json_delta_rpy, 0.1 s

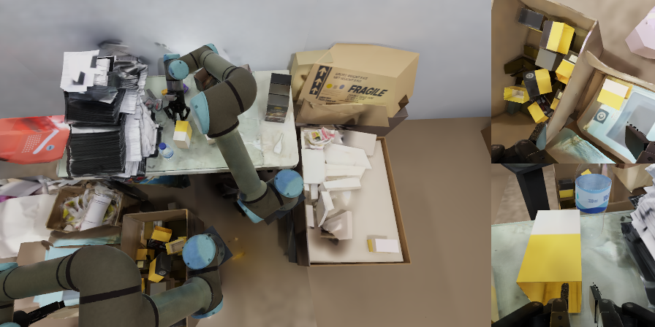R 575 -17 65, -55 44 -71, 66 75 -5, 26. L 152 738 166, 1 -22 -98, 18 96 -21, 87. Camera -110 84 1186, 27 -20 -94, -60 -80 0

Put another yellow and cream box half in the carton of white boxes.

{"right": {"position": {"x": 1.3, "y": -0.6, "z": 1.8}, "grip": 0.28}, "left": {"grip": 1.00}}
